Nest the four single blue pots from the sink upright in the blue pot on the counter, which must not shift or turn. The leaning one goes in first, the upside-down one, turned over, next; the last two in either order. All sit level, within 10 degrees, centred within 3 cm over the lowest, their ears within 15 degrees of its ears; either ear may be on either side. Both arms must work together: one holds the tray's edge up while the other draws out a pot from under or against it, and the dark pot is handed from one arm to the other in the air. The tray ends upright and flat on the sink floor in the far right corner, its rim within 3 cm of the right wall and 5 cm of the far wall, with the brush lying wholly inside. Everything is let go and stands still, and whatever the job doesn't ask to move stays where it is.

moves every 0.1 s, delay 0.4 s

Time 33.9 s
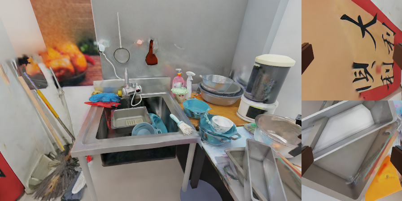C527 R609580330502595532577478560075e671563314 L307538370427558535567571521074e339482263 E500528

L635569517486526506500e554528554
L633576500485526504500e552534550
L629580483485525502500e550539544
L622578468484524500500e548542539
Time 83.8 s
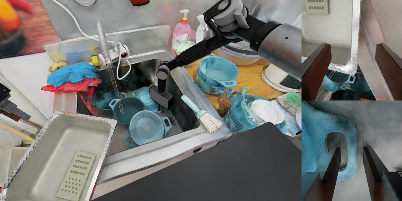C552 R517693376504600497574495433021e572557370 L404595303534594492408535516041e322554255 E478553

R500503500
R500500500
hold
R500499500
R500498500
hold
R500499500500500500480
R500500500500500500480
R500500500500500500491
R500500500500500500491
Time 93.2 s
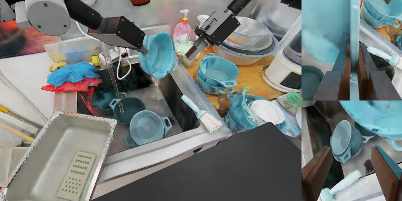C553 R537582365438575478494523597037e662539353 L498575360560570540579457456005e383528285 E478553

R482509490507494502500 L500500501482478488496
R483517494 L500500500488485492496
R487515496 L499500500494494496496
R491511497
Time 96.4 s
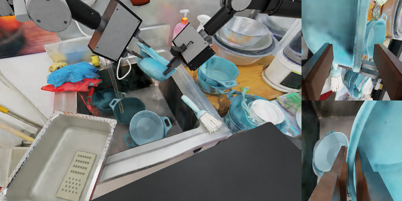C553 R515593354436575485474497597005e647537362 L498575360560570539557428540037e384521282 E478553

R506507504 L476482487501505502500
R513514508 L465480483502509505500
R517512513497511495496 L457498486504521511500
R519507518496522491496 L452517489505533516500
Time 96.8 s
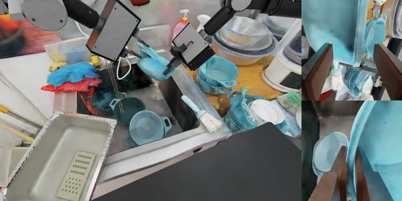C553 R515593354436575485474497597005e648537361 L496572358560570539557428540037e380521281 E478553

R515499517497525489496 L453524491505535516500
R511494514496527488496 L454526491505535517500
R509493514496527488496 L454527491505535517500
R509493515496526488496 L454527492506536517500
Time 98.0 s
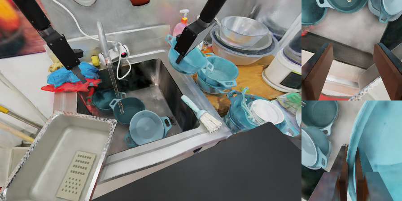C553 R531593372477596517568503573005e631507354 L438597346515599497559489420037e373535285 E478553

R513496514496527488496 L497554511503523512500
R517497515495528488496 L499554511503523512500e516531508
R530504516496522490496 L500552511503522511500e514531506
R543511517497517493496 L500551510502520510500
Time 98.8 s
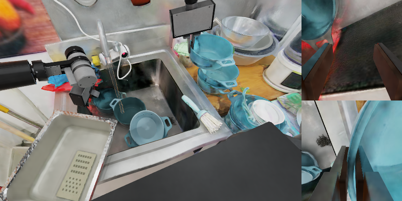C553 R550591386524597501597476500005e610501355 L428645355475595517477511403037e383556291 E478553

R512505502
R503501501
hold
hold
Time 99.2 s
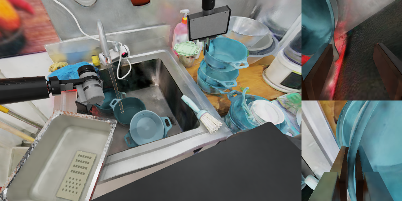C553 R565597389525597500597475498005e619503355 L429652357472594521467511406037e385561291 E478553

hold
R499509500498502500496
R499517500497504501496
R499522499498503501496
R500524499498502500496
R500522500
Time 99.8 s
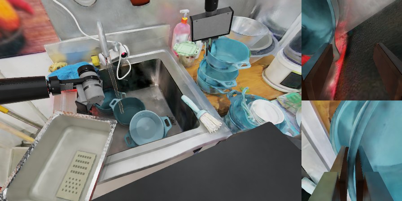C553 R567599390525597499597475497005e621505356 L428652357472594521467511406037e385561291 E478553

R500519500
R500510499
R500502499
R500501500
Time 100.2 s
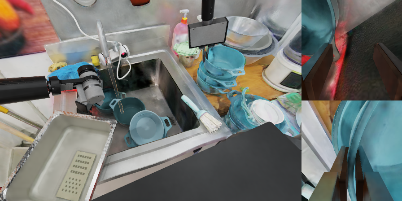C553 R567608390524597495597476495005e621509359 L428652357472594521467511406037e385561291 E478553

hold
hold
hold
R500500500500500500518
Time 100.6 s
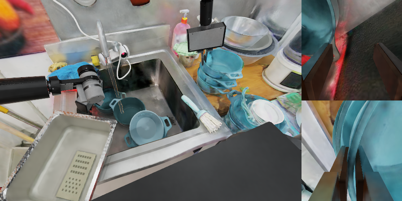C553 R567611390524597495597476495005e620511360 L428652357472594521467511406037e385561291 E478553

R500500500500500500518
R500500500500500500506
hold
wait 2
R498490501
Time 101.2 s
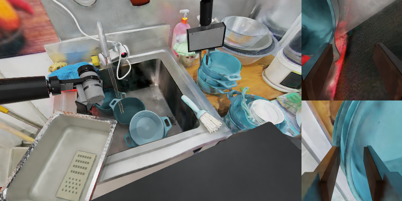C553 R567611390524597495597476495022e620510360 L428652357472594521467511406037e385561291 E478553

R496481501
R485471501500495503515
R475464500499489505515
R466474498498481509500
R459485496497474513500
R459489495496473514500
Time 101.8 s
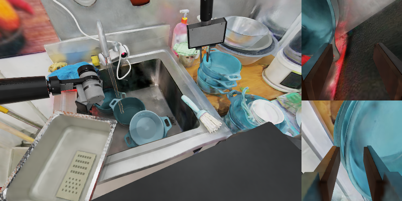C553 R564603390523597496597477498033e619509359 L428652357472594521467511406037e385561291 E478553

R459492495495474513500
R457496495496474513500
R455500495496473514500
R454513495496475512500
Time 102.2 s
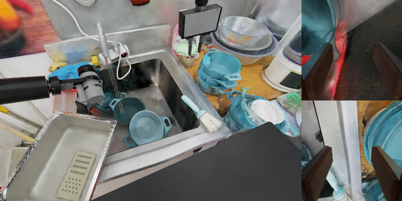C553 R549595389509600497595492529037e618508358 L428652357472594521467511406037e385561291 E478553

R452525495496478511500
R458536495497485507500
R465545497499492504500
R471550498499496502500
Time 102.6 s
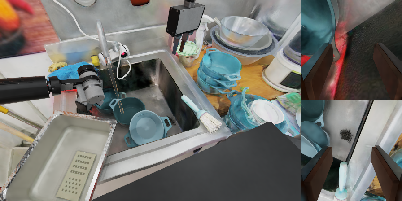C553 R529594387491599490574513566037e614515363 L428652357472594521467511406037e385561291 E478553

R475552498
R476553498
R476553498
R476553498
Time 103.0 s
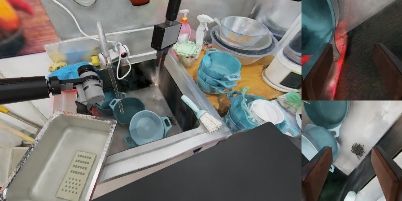C553 R512611385483597485558522578037e602528369 L428652357472594521467511406037e385561291 E478553

R476553497
R477552497
R477551498
R482541498
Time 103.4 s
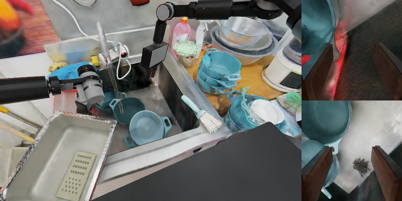C553 R500634385483597485558523578037e591542372 L428652357472594521467511406037e385561291 E478553

R486531497
R493515499
R499503499
hold
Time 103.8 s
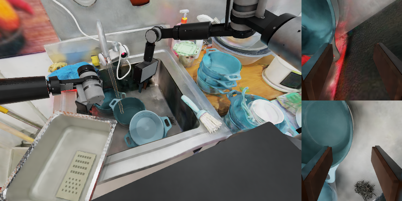C553 R489657385483597484558523578037e578556371 L428652357472594521467511406037e385561291 E478553

hold
R500508500
R499515500
R499521499
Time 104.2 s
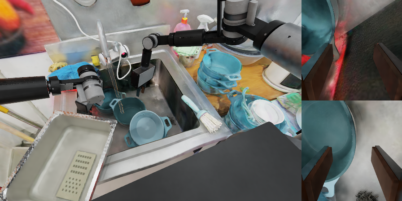C553 R488661384483597484558523578037e575561370 L428652357472594521467511406037e385561291 E478553

R499526498499500499500
R498525497
R496522496
R497519496
R498517496
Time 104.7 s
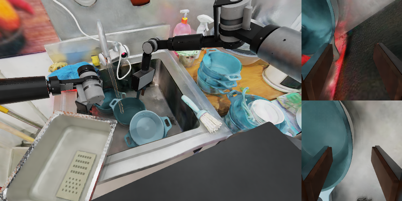C553 R487669384483597484558523578037e574565370 L428652357472594521467511406037e385561291 E478553

R499509498500500500463
R500502499500500500463
R500500500500500500487
R500500500500500500494
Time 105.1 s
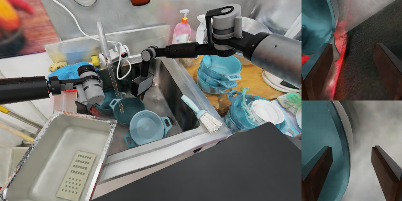C553 R486678383484597483558523578037e571571368 L428652357472594521467511406037e385561291 E478553

R500500500500500500494
R500500500500500500494
hold
hold
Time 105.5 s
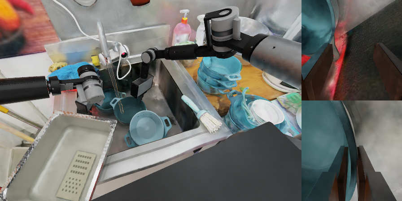C553 R486679383484597484558523578007e570573368 L428652357472594521467511406037e385561291 E478553

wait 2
R504499508
R509497516
R513493521
R516490525
R516477520
R515465513
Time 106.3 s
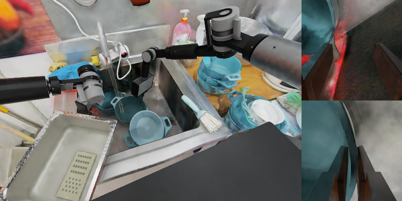C553 R487679385484597484558523578007e571572368 L428652357472594521467511406037e385561291 E478553

R516455509
R517448506
R518446505500502501494
R519447503500504501494
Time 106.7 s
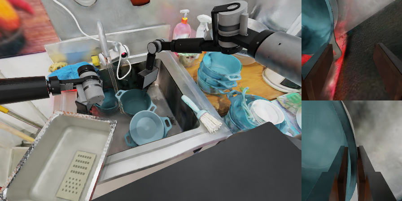C553 R495669394484597483558523578007e578566371 L428652357472594521467511406037e385561291 E478553

R520448501500505500494
R521448500500506500494
R522448499501506500494
R522448499501506500494
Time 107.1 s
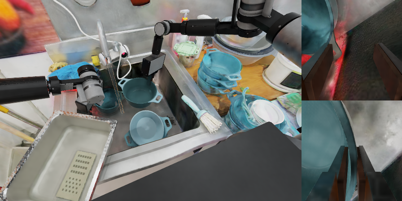C553 R502649395484597483560523577007e587553373 L428652357472594521467511406037e385561291 E478553

R523448498500507500494
R523449498500508501494
R527452498501508501494
R532454497501509500494
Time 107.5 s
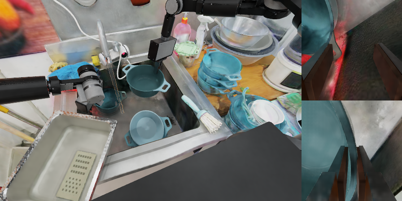C553 R513623394482597485567523570007e602536371 L428652357472594521467511406037e385561291 E478553

R538460497500511500494
R543465496500512501494
R548472495500513501494
R551477495499514500494
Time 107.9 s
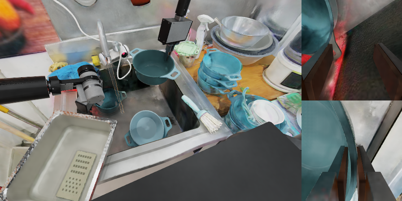C553 R523604393481597487575523562007e614525367 L428652357472594521467511406037e385561291 E478553

R552481495499515500494e548489475
R552484495500515501494
R553485495500514501494
R554485495499514500494
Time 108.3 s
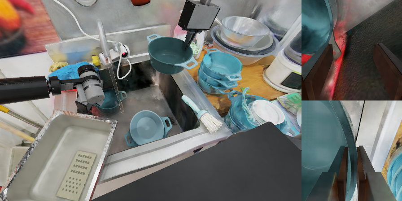C553 R546589390478597491587524544007e637517358 L428652357472594521467511406037e385561291 E478553

R554484495499515500494
R553484495500515501494
R553489496500513501494
R554493498500512501494
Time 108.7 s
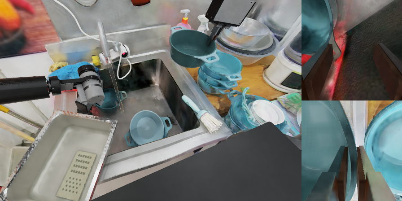C553 R567583388476597494594525526007e655515347 L428652357472594521467511406037e385561291 E478553

R549505504500508501494
R544516509500503501494
R532516508
R520512506
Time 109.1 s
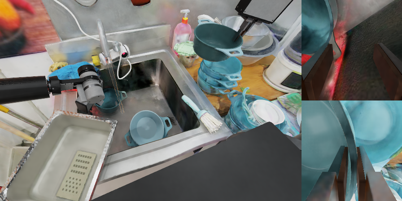C553 R594577385475597499597525502007e674520334 L428652357472594521467511406037e385561292 E478553

R510506503
R502502501
hold
hold
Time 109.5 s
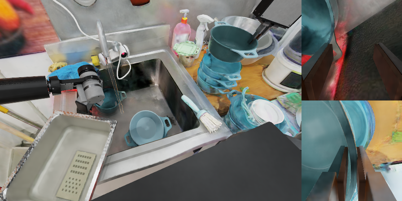C553 R608583389474597500597526500007e682526328 L428652357472594521467511406037e385561291 E478553

hold
L501508504
L503515508500501501500
L505526512
L506534516500501501500
R498508501499501497494 L504532513
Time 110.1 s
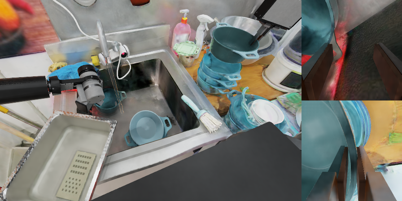C553 R609584389474597500597526500007e682527327 L429654358472594521467511406037e387563292 E478553

R496515502497501495494 L502528511499501501500
R496520502497500496494 L498525508
R497524501498500497494 L496523505
R499522500 L495520504
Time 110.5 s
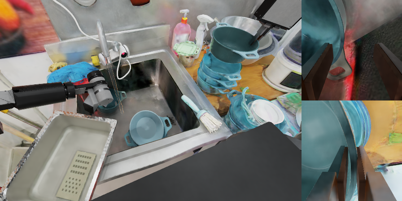C553 R609585389475597500597525499007e682527328 L430664363471593521465511407037e394569292 E478553

R500519500 L495517503
R500510499 L497509501500500500463
R500502499 L500502499500500500463e499506499
L500500500500500500487e499505499
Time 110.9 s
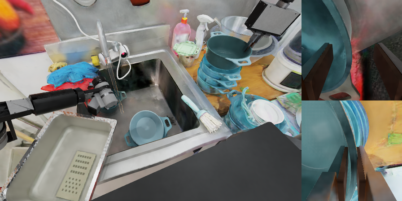C553 R607593390480598496598520498007e679526331 L429675367471593521465510407037e399577291 E478553

L500501501500500500493
L500500501500500500493
L500500500501500500493
hold
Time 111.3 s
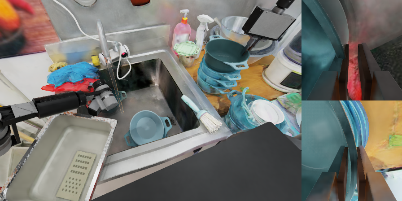C553 R607597390480598496598520498007e679527332 L429678367471593521464509407008e399581291 E478553

hold
hold
hold
hold
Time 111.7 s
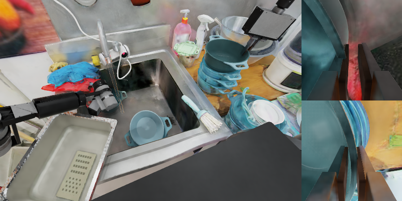C553 R607597390480598496598520498007e679527332 L429678367471593521464510407008e399581291 E478553

R500500500500500500517 L508496498500499495493
R500500500500500500517 L516492496499498490493
R502490500500500500505 L517485492496501487493
R504480501 L518478487494503485493
R496469499501498500515 L512469482490508486493
R488460496501496500515 L507463478487513487493
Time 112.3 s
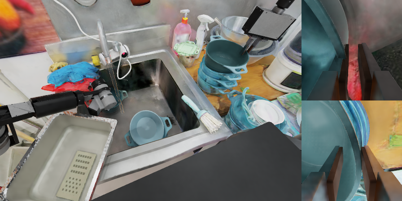C553 R607597390480598496598520498020e679527332 L431677367476595521466511407008e396580291 E478553

R469469491501492500500 L506461478486513488493
R451481485501489500500 L505461477486514488493
R448485483501488500500 L509461478489516486493
R448486483501488500500 L512461479492517484493
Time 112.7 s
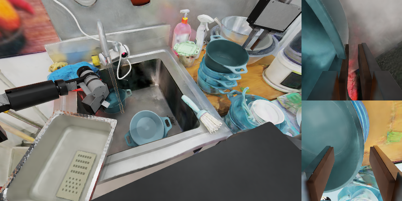C553 R606584389481598496598519501038e676523333 L438664358501600506457505410008e386574290 E478553

R447486482501488500500 L519463481498517481493
R447486482501488499500 L524466483503517479493
R447486483501488499500 L525469484506517478493
R446486483501488500500 L526472485508516477493
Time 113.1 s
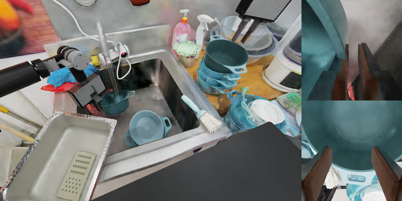C553 R586577383481598494597520516038e667515338 L441648348518597487439500421008e380571290 E478553

R447486482501488500500 L526470485508517479493
R447486482501488499500 L527468486509517480493
R446492482501490500500 L526462491514515491493
R445497482501491500500 L522456496519513503493
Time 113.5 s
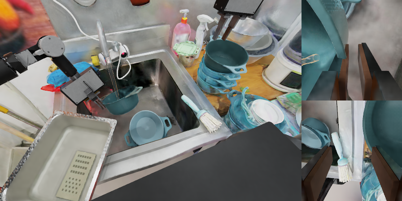C553 R563571375483598492592519534038e650507345 L452633341545588483424528441008e370572287 E478553

R447506482500494499500 L516455501520509512493
R447514482500497500500 L511459505520504519493
R450518483 L510460507521502521493
R454520484 L510459507521503520493
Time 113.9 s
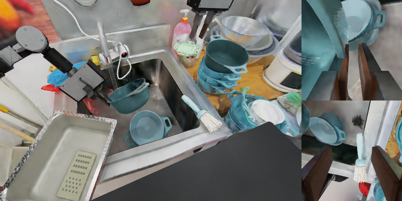C553 R539566367484598491585518549038e630501350 L463618336557581486420551468008e366571285 E478553

R466516487 L509467505516503516493
R477512491 L507475503512501512493
R488506496 L503487501507501506493
R497501499 L501498500
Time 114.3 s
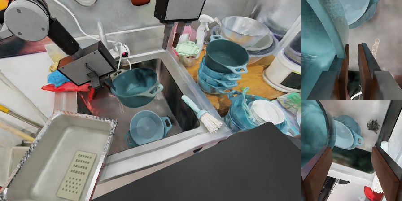C553 R516572360484598491583518552038e611500353 L468599339532594511406533488008e374548288 E478553

hold
hold
hold
R500508498
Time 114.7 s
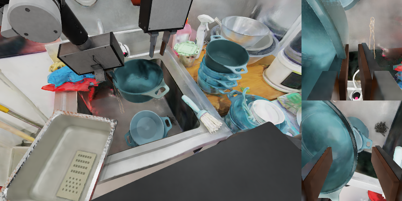C553 R507576357485598491583518552038e602501354 L471591340519595524402521494008e382535287 E478553

R499515496500501499500
R498523495500502498500
R498529494
R498524495
R498518498
R499510499501501500463
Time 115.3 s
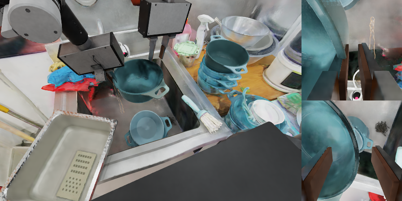C553 R507580356485599491584517551038e601502355 L471591340519595524402521494008e382535287 E478553

R500503499501501500463
R501500500500500500486
hold
hold
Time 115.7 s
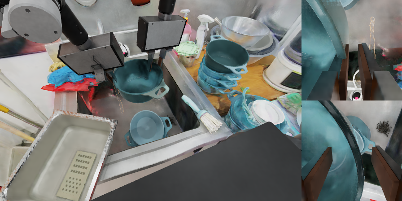C553 R506590354486599492585516550014e599504357 L471591340519595524402521494008e382535287 E478553

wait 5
L500500500500500500526
L500500500500500500526
L500500500500500500510
hold
hold
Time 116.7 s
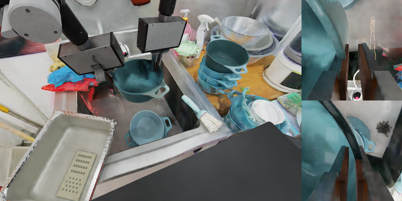C553 R506590354486599492585516550006e599504357 L471591340519595524402521494016e382535287 E478553

hold
L498492498
L496483496
L488474490499501500508
L481469484498502499508
R511497504500503500496 L469483479497504497500
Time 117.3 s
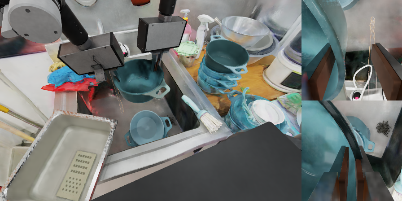C553 R506590354486599492585516550006e599504357 L471590340519595524402521494033e382535287 E478553

R522493508501507500496 L457499475495507495500
R534489513502511501496 L453505474494508495500
R544486516502514502496 L454507475493507495500
R549484518502515501496 L454508475493507495500
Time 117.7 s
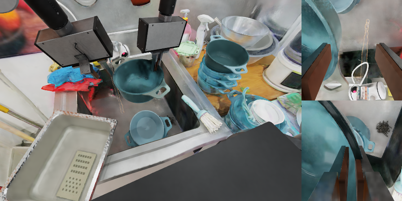C553 R508589355486599492586516549006e603503356 L461579333521596521403522497041e372532283 E478553

R551483519502516501496 L454508474494507495500
R551483519502516502496 L454509475494507495500
R551483519502516502496 L454511476494507495500
R551485518502514501496 L457519477495506496500
